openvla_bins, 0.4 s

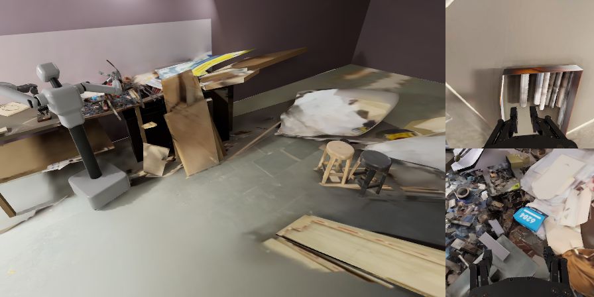R -1462 -742 2726, -82 40 41, 14 -56 82, 72. L -1827 -353 2338, 1 83 56, -77 36 -52, 18. Camera 1097, 0 -82 -57

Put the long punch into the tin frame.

128 128 128 128 128 128 255 107 106 158 128 82 98 65
